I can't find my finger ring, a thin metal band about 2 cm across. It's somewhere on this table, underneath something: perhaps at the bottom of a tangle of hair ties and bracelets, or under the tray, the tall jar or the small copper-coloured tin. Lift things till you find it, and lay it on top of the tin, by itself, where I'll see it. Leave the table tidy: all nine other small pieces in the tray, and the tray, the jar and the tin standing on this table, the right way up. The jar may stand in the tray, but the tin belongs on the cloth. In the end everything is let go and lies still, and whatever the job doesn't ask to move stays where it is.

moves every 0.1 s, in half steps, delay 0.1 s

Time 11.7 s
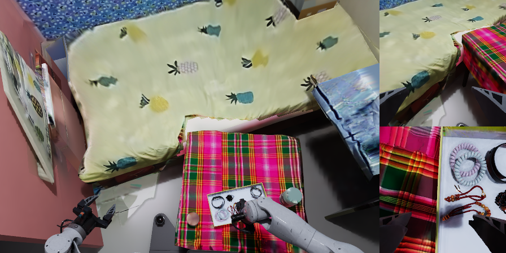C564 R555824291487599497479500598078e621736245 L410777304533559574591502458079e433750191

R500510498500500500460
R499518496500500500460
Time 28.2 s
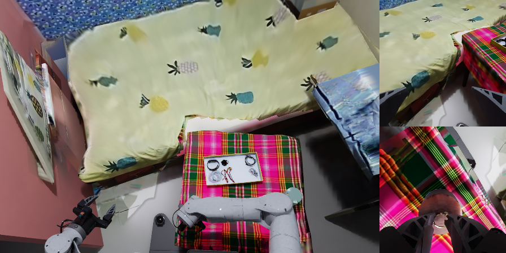C564 R499827292500600501426499568018e574744287 L410777304533559574591502458079e433750191

R500514498e494494508
R500508498e494490510
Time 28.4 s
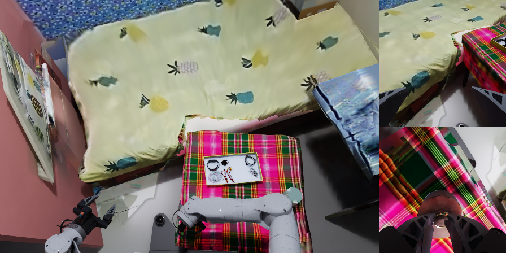C564 R498829291499600500426500568018e574743287 L410777304533559574591502458079e433750191

R501502504
hold
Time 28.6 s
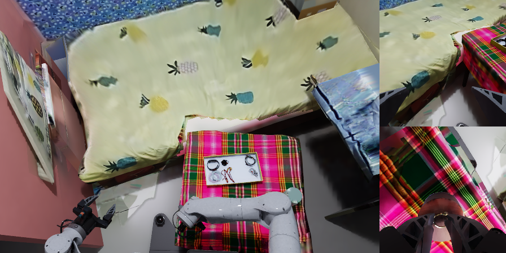C564 R499829292500600500426499567018e573743288 L410777304533559574591502458079e433750191

R500500500500500500514
R500500500500500500510
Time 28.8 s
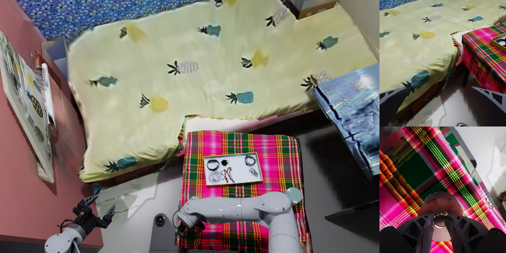C564 R499829292500600500426500567019e573743288 L410777304533559574591502458079e433750191

R500500500500500500506
hold
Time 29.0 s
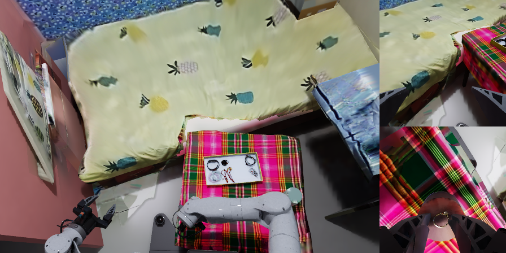C564 R499829292500600500426500567028e573743288 L410777304533559574591502458079e433750191

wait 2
R500488500
R500478500
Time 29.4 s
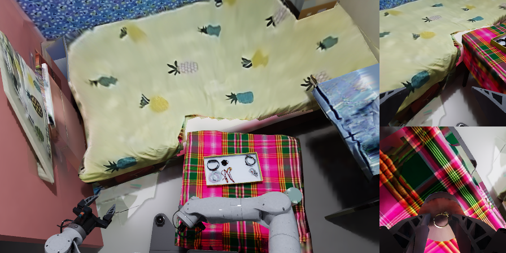C564 R499829292500600500426500567028e573742288 L410777304533559574591502458079e433750191

R509446502
R518418506
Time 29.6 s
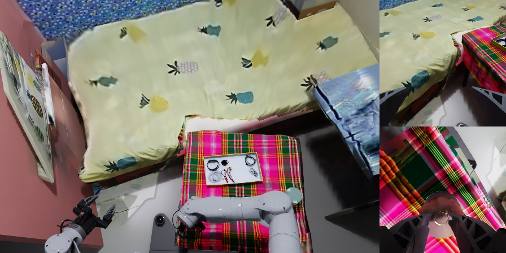C564 R499826291500600500426500567028e574741289 L410777304533559574591502458079e433750191

R539408515500500502540e546432528
R558412518502500501540e563422521
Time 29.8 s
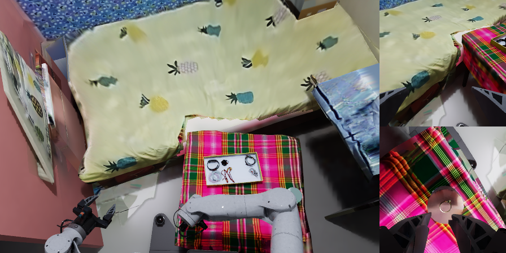C564 R502815291499600498426501567041e579734292 L410777304533559574591502458079e433750191

R573414527504500499537
R573414521502500500518
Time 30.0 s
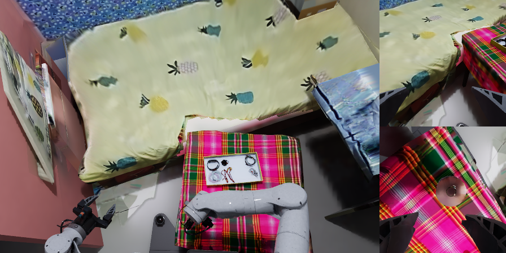C564 R510807293500600499426501567071e586727293 L410777304533559574591502458079e433750191

R558428518502500500507
R547444513e545434497
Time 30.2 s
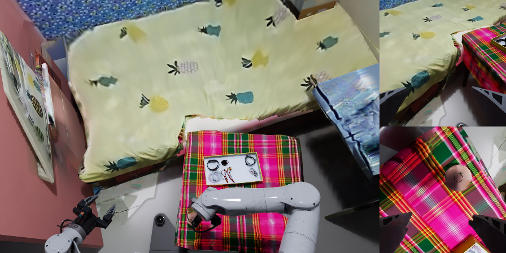C564 R515801295500600499426500567077e591723292 L410777304533559574591502458079e433750191

R525470508e523452502
R511488512
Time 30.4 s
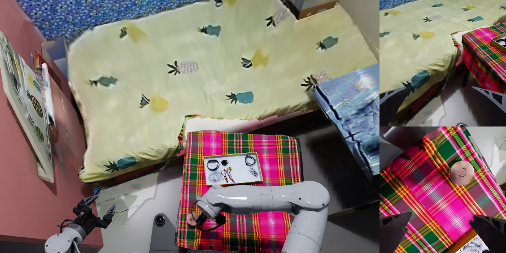C564 R518796295500600499426500567078e594718292 L410777304533559574591502458079e433750191

hold
hold
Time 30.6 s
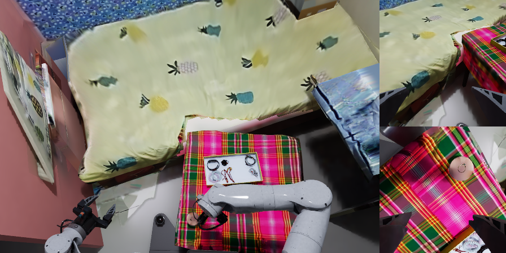C564 R519795296500600500426500567078e595716292 L410777304533559574591502458079e433750191

hold
hold
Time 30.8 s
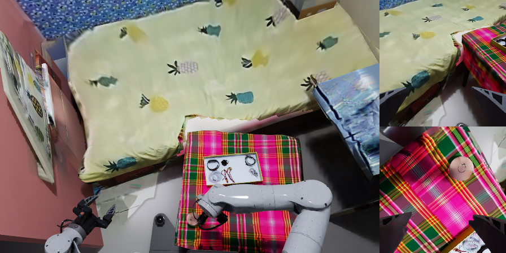C564 R519795296500600500426500567078e595716292 L410777304533559574591502458079e433750191

hold
hold
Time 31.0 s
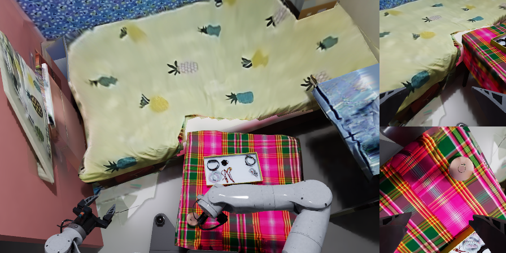C564 R519795296500600500426500567078e595716292 L410777304533559574591502458079e433750191

hold
hold
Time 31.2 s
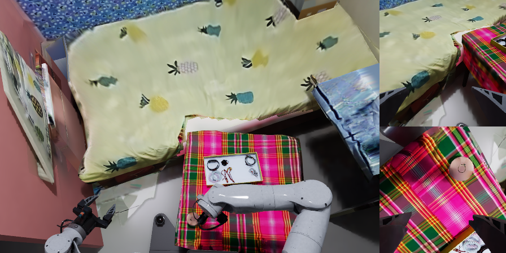C564 R519795296500600500426500567078e595716292 L410777304533559574591502458079e433750191

hold
hold
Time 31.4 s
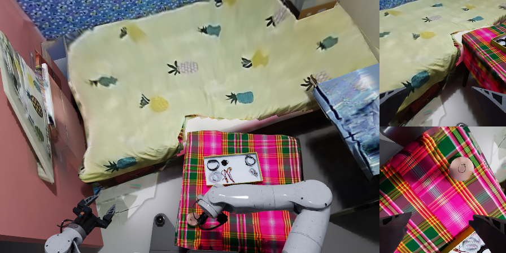C564 R519795296500600500426500567078e595716292 L410777304533559574591502458079e433750191

hold
hold
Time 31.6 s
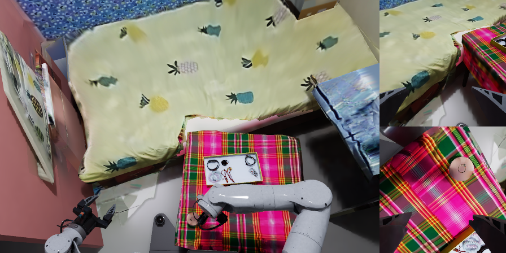C564 R519795296500600500426500567078e595716292 L410777304533559574591502458079e433750191

hold
hold
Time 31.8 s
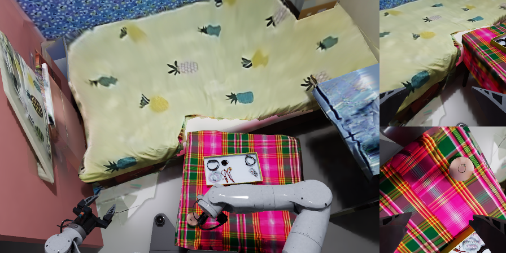C564 R519795296500600500426500567078e595716292 L410777304533559574591502458079e433750191

done
